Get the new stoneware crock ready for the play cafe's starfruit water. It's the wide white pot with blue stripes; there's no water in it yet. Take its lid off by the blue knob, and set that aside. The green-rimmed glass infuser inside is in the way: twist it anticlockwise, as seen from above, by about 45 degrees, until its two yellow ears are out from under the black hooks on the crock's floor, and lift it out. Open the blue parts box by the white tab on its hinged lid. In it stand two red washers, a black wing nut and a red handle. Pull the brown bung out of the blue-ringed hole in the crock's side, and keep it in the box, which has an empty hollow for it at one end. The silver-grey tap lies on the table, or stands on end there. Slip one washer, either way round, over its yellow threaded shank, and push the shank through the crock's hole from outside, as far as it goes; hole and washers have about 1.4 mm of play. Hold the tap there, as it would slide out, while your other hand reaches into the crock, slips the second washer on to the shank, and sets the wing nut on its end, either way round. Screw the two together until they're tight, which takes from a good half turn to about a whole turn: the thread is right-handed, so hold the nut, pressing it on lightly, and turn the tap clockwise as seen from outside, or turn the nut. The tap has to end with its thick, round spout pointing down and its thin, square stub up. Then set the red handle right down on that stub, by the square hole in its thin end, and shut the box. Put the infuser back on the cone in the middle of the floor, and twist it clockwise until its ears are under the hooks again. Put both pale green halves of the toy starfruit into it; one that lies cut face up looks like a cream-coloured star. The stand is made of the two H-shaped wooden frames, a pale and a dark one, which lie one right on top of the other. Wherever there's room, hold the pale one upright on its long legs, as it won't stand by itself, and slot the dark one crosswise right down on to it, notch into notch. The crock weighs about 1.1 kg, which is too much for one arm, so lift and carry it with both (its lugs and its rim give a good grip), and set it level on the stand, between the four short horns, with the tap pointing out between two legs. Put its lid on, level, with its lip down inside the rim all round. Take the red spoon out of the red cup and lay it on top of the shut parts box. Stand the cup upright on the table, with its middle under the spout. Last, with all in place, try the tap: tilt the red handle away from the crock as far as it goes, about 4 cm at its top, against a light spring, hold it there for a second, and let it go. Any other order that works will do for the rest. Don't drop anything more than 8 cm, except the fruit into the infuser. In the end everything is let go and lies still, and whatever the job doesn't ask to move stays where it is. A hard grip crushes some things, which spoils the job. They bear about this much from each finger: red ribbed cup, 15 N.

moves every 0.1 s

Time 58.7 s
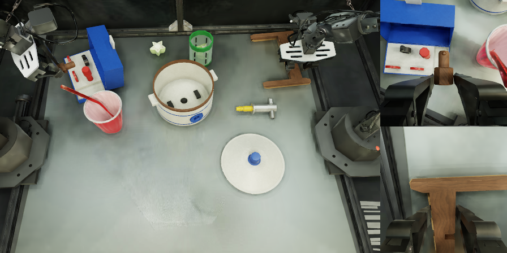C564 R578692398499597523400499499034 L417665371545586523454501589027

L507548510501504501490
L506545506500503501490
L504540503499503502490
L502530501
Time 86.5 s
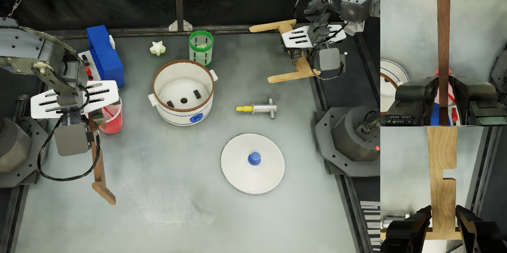C564 R577672379504600497599497512034 L447646325502600497598499521012

R479479491505482494490
R477479490505480493490
R477479489505479493490
R478480488505480493490
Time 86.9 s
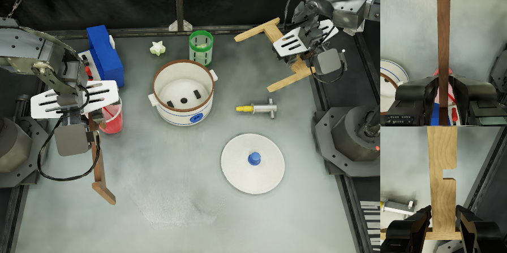C564 R572666375513599503593487535034 L447646325502600497598499521012

R478481487505480492490
R477481487506479492490
R477480487506479492490
R477480487507480492490
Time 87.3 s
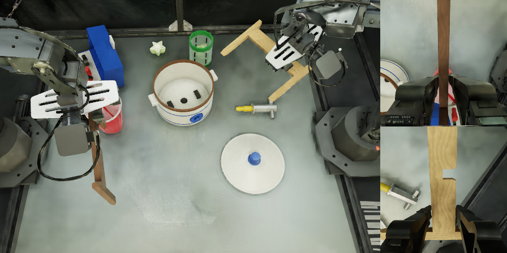C564 R567661371521597513580475555034 L447646325502600497598499521012

R477480486507480491490
R475480485508480491490
R475479484509480491490
R475478484510480491490
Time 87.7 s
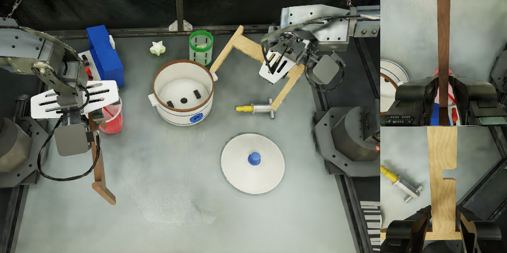C564 R561655366528592527561461568034 L447646325502600497598499521012

R474477483510481491490
R473477482511482491490
R472476481512482491490
R471475480513483491490
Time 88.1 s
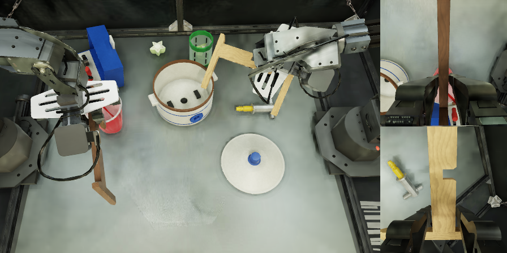C564 R554648361532584545540445573034 L447646325502600497598499521012

R471474479514484492490
R470478478516485492490
R469482477517485493490
R469493476518486494490
